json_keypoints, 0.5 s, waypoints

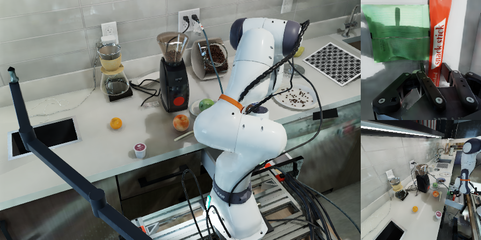R 226 -246 -155, 0 1 -100, -100 5 0, 39. Camera -576 432 966, 71 -31 -64, -41 -91 0
{"arm": {"points": [226.0, -246.7, -34.9, 255.1, -247.5, -155.0, 196.4, -244.3, -154.8]}}

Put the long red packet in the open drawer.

{"arm": {"points": [226.8, -246.8, -32.4, 256.1, -247.6, -152.4, 197.2, -244.4, -152.3]}}
